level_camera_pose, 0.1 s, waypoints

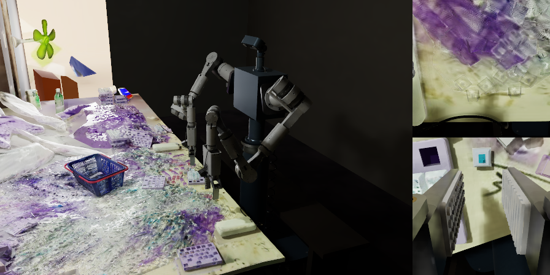R -71 783 1784, 1 100 -1, 2 1 100, 24. L 22 731 1340, 0 100 1, -34 -1 94, 81. Camera 841, 0 34 94, 100 0 0
R482696696501600499502501600024 L505683585500600501466499594081

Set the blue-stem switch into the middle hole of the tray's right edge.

R481698696501600499501501600023 L506683585500600501466499594081
